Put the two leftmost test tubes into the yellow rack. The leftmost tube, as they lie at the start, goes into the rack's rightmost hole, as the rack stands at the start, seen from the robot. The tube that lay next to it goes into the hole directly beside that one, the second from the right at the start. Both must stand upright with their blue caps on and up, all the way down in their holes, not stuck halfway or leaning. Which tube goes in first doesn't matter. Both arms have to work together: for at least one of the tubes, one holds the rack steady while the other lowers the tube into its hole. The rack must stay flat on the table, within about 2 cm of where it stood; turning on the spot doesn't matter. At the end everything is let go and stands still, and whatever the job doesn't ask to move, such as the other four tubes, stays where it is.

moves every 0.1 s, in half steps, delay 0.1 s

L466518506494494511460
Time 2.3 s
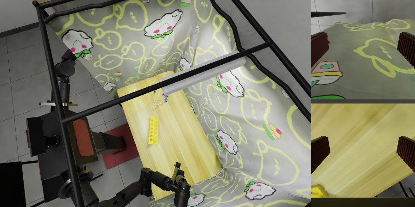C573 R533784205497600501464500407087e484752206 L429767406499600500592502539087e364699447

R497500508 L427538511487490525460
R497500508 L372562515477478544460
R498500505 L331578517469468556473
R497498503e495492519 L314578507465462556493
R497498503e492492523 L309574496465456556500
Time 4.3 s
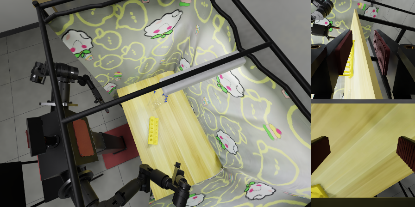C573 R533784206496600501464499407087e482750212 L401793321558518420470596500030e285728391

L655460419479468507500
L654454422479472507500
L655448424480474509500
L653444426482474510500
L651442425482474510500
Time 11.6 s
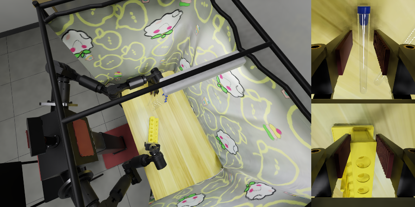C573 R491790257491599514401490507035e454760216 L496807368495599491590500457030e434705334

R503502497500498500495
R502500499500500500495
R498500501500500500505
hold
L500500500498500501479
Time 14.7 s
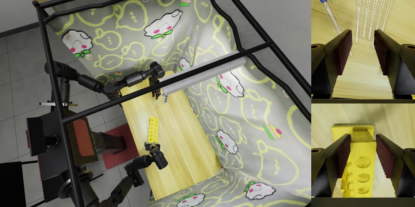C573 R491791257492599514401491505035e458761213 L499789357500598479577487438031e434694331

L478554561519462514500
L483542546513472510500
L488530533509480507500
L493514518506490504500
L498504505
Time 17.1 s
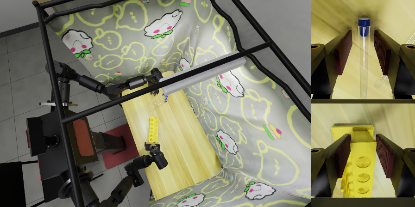C573 R491791257492599514401491505035e458761213 L496807369496600492590500457031e434705334

L500500500500500500478
L500500500500500500486
L500500500499502498495
L500500500498500501495
L500500500500498500495
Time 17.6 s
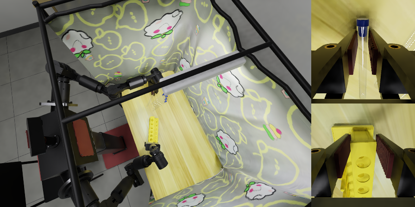C573 R491791257492599514401491505035e458761213 L496807369496600492590500456014e434705334

L500500500500502500504
hold
hold
hold
hold
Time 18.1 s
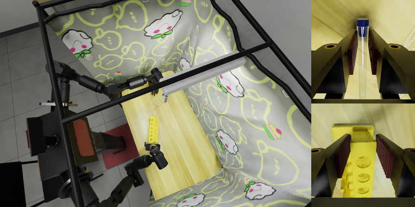C573 R491791257492599514401491505035e458761213 L497807369496600491590500456014e434704334

L499480498
L500460500
L502442499
L503430501
L517422463489524489500
L530420422479548481500
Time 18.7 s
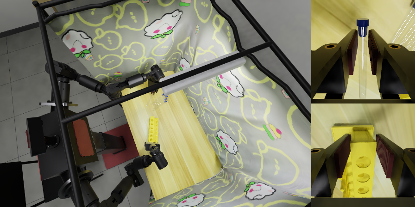C573 R491791257492599514401491505035e458761213 L497793367497599488586496449014e434698332

L536424400473556477500
L536430389469562472500
L531438389470562469500
L528444391469562468500
L520450394470560465500
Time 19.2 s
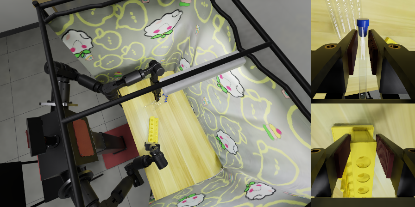C573 R491791257492599514401491505035e458761213 L505777342507593464544465417014e433689329

L517452395472560464500
L510454396471558462500
L506456396471556462500
L500458398472552460500
L497458401469552457500
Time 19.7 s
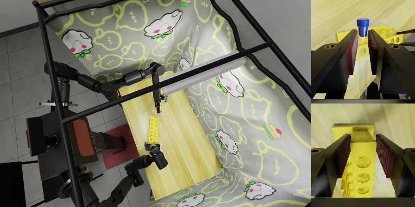C573 R491791257492599514401491505035e458761213 L508765313509576436477439424014e434686330

L489460403469550457500
L486458406468548455500
L481462408465546452500
L478464412462544451500
L472466412461540449500e509520520
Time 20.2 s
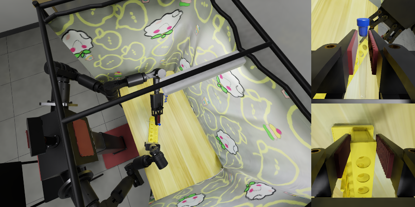C573 R491791257492599514401491505035e458761213 L504753285500547412418450473014e435690332

L466468414459538448500e509524522
L461478417457534449500
L456488421456530447500
L461498443466520460500
L468502461476512473500
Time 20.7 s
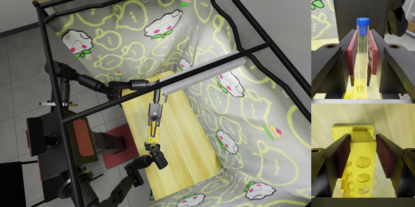C573 R491791257492599514401491505035e458761213 L494749265487515402401493512014e436699337

L483504481488506488500
L496502495
hold
hold
hold
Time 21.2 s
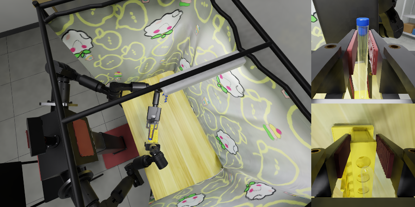C573 R491791257492599514401491505035e458761213 L491749262485511402401500515014e436703338

L500506500e498502496
L499518503e498510501
L500522504500498500500e498510501
L499512503e498502496
hold
hold
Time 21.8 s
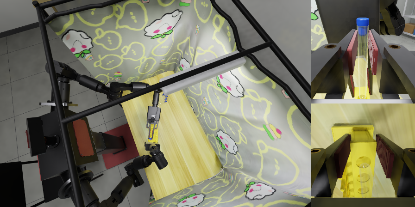C573 R491791257492599514401491505035e458761213 L492752263486511402401499514014e436705339

hold
hold
L499506498e500502500
L499518498e498510501
L499520498e497512499
L498512501e498504494
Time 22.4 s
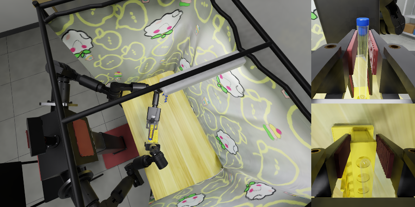C573 R491791257492599514401491505035e458761213 L491753262486509401401500514014e436706339

L498506501e499498492
hold
hold
hold
L501518502500496500500e498506494
L501554502500494500500e494528500
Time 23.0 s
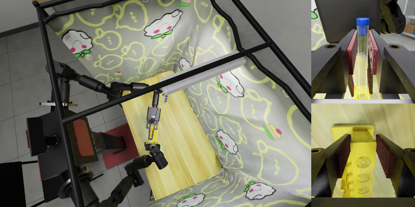C573 R491791257492599514401491505035e458761213 L492755263487510401401500513014e436708340

L498560501500494500500e492536508
L496532502e496518502
L498508501
hold
hold
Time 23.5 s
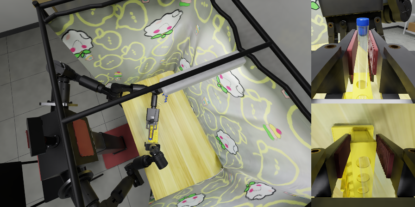C573 R491791257492599514401491505035e458761213 L491764263490510401400500510014e434713340

hold
L502520499500496500500e496512502
L504556498500492500500e489532500
L502564499501490502500e488536503
L498536501501494502500e493518499
L498508501
hold
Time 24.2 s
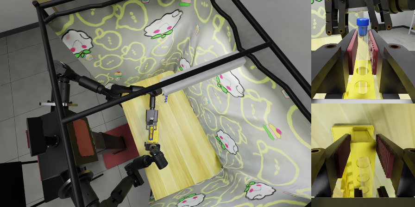C573 R491791257492599514401491505035e458761213 L492773263495510401400500505014e433717341

hold
hold
L500500500500500500518
L501500502500500500518
L499496509500500500515
L500492515
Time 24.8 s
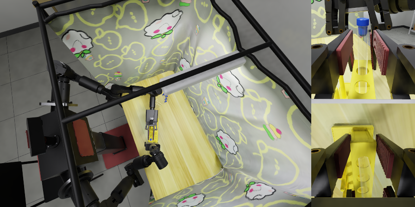C573 R491791257492599514401491505035e458761213 L491773263495510401400499505031e433716340

L501486523
L502480532
L511492545519498518500
L518504558537496536500e517434493
L520506563545492544500e514424487
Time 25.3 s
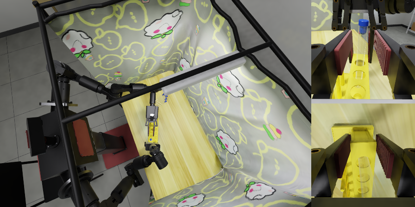C573 R491791257492599514401491505035e458761213 L492772273493523403401484503031e434710339

L521504565548488547500
L518508568547482545500
L516508569547478543500
L512508569546474541500
L512508569543470540500
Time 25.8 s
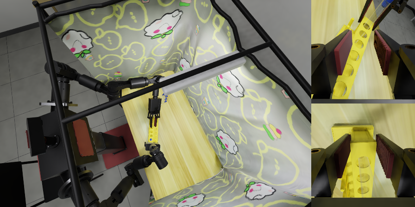C573 R491791257492599514401491505035e458761213 L497774291492559419422446469031e436696335

L509510572540466539500
L505512574540464538500
L503518575540460538500
L501524574537456536500e498484496
L496530573536454533500e498490494
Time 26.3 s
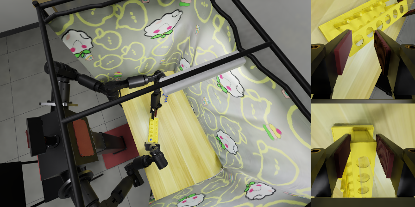C573 R491791257492599514401491505035e458761213 L498779312491582443466444425031e435691332

L493534570535454531500
L491538571535450531500
L489540572532450530500
L486542571533448527500
L485542573535446526500
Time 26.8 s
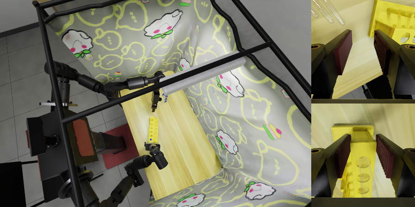C573 R491791257492599514401491505035e458761213 L495787328488592463517465408031e434692331

L484540574532446524500
L481542569531448522500
L483532553526460515500
L488522540519474509500
L494512518509488505500
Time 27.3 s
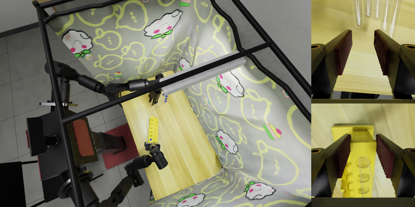C573 R491791257492599514401491505035e458761213 L491797344482597482562497422031e434697332

L498504505
hold
hold
L497508499
L496514495499498503500
L493524494
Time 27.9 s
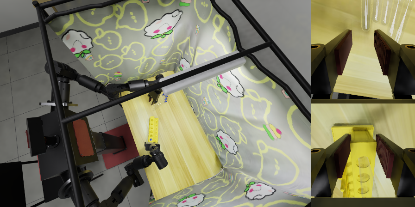C573 R491791257492599514401491505035e458761213 L491799346481597484565500424031e434699333

L494532496496500502500
L497532497
L497528499
L498518501
L500512500
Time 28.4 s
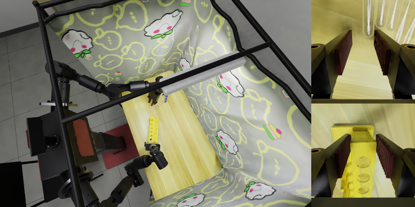C573 R491791257492599514401491505035e458761213 L490806346480597483565500424031e434702334

L495508504
L491504510
L491502515
L493500518
L503500518504500498500
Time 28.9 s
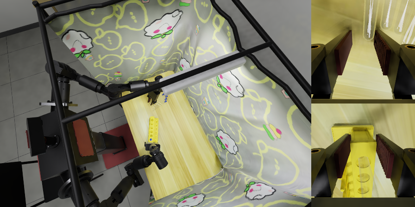C573 R491791257492599514401491505035e458761213 L488807348480596483565500424031e434703334

L513500516505500496500
L531500526507502491500
L542502539510504487500
L550502546513504486500e499514509
L556502550515504483500e499516509
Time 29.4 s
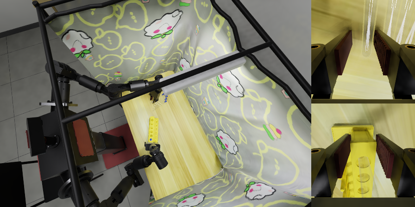C573 R491791257492599514401491505035e458761213 L496807355488599491563500422031e434703335

L559504553515506483500
L560502555515504483500
L553502549513504484500
L547502543511504485500
L533502532507504491500
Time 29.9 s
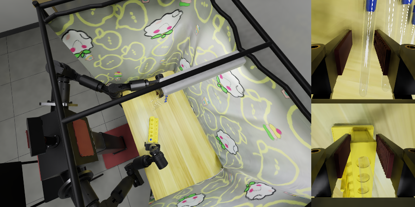C573 R491791257492599514401491505035e458761213 L510808367503600501560499420031e434706337

L522500521506502493500
L511500511
hold
hold
hold
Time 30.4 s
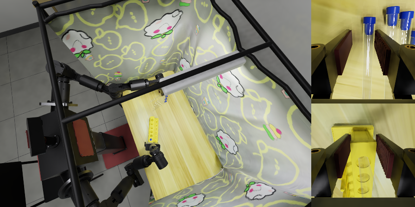C573 R491791257492599514401491505035e458761213 L514807371507600505559500420031e435706337

L500500500500500500478
L500500500500500500478
L500500500500500500486
L500500500500500500495
L500500500500500500495
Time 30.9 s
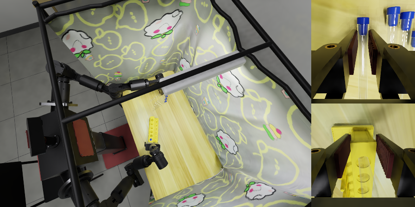C573 R491791257492599514401491505035e458761213 L514807372507600505559500420014e435706337

L499500498500500500495
L500500500500500500504
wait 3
L500482500
L500462500
L502442499
L501428497
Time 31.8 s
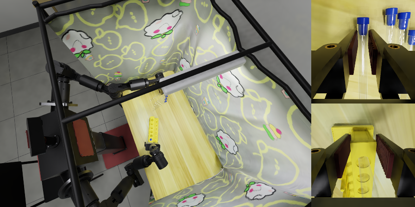C573 R491791257492599514401491505035e458761213 L514803372507600505559500419014e435704336

L505422461490518496500
L509422424480536493500
L511426402474544489500
L511432391470550486500e494466481
L507438388468550481500e495474483
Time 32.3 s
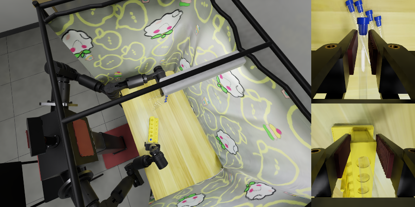C573 R491791257492599514401491505035e458761213 L516784356512599488533485407014e434693331

L506442391467552479500
L502446391467552477500
L498450392465552474500
L493452392464548472500
L490452394465548469500
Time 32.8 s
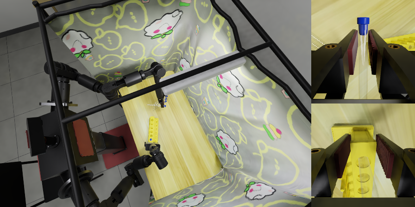C573 R491791257492599514401491505035e458761213 L516770327516586452477456413014e433688329

L484454400464548467500
L481456404464546465500
L478458407463542464500
L474458409460540462500
L468462414459536459500
